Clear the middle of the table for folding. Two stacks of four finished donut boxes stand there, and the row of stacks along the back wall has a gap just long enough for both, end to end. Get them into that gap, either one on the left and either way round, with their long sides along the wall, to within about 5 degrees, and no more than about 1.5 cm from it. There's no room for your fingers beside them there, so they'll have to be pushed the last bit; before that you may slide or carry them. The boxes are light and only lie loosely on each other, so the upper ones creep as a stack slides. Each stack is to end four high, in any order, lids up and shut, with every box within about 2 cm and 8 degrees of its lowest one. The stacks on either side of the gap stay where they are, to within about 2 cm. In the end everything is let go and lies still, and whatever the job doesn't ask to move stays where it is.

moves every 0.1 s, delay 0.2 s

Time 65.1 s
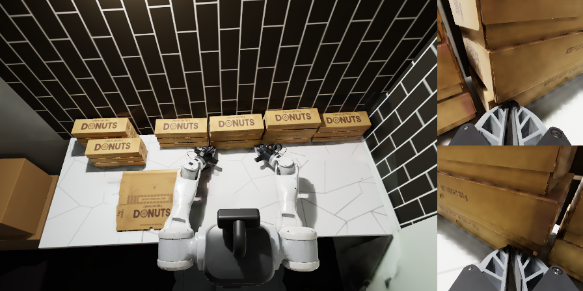C560 R543828443447544573581500559000e566788318 L486827441548543576584500446000e446788314

R501498509 L498500508
R501499508 L498500506
R502498499 L499499498
R503496491 L500498490
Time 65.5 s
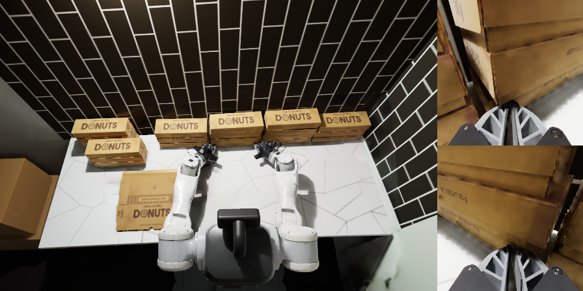C560 R543827446447543573581500559000e566786321 L486827444548543576584500446000e447787317

R503497486 L499499486
R503492488 L497493488
R503485491 L496486492
R503480496 L496480497
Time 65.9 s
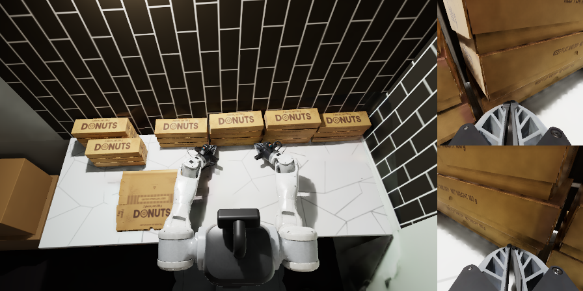C560 R543825443447543573581500559000e566788319 L487825441549543576584500446000e446788315

R503479499 L496480499
R503480503 L497481502
R503481506 L497483505
R503488507 L497489506
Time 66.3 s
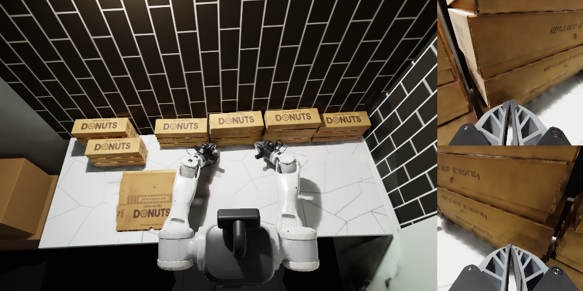C560 R543818441447543573581501559000e566789317 L486817440549544576584500446000e445788313

R502494506 L496495506
R502500505 L496501504
R502501504 L497501504
R502500504 L498501504
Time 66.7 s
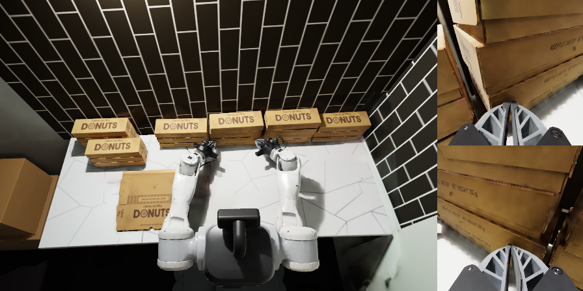C560 R543814443447543573581500559000e567788318 L486814442548543576584500446000e445788315

R502500504 L498501504
R502501504 L499501503
R502501504 L499501503
R502500504 L499501503
